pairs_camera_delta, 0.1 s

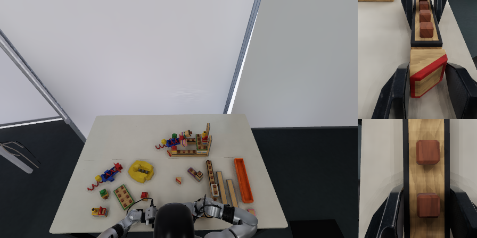R 42 497 899, -51 61 61, -7 -73 68, 31. L -58 500 891, 97 10 22, 8 74 -67, 31. Camera 1015, 0 -67 -74

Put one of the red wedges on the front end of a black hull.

R: position x=+1 y=+6 z=+1 rotation rx=-1.0 ry=+0.5 rz=+0.0 grip=-12 | L: position x=+5 y=+0 z=-1 rotation rx=-0.1 ry=+0.4 rz=+0.4 grip=-12
